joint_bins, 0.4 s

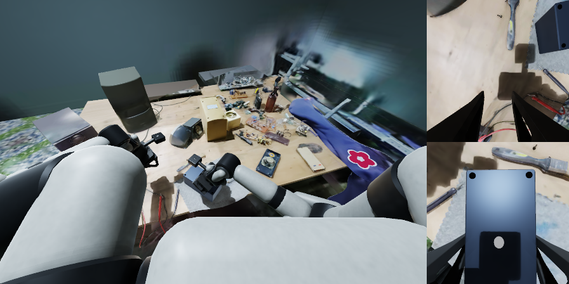R joints -7 13 -53 -107 10 68 0, 411 106 56, 28 39 -88, 82 -57 1, 79. L joints -4 73 -11 -121 21 51 -43, 462 323 121, 21 -23 -95, -74 -67 0, 39. Torso joints 637. Base. Camera 66 58 655, 70 0 -72, 0 -100 0

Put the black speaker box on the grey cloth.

128 128 128 128 128 128 128 255 128 128 128 128 128 128 128 114 128 128 128 128
